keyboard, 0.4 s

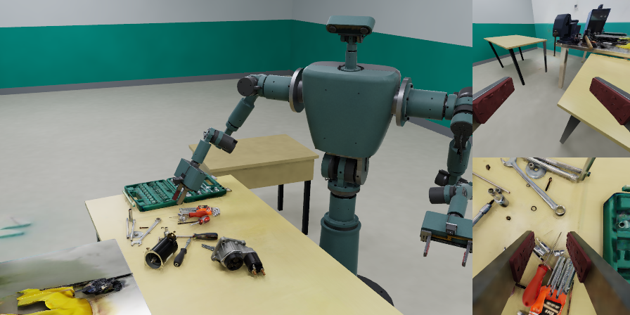R -224 777 1665, -45 86 -24, -50 -2 86, 32. L 554 682 1106, -48 26 -84, -87 0 50, 86. Base. Camera 862, 0 34 94, 100 0 0

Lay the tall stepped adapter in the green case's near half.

R> a16 f3 s109 k7 e4 j11 x1
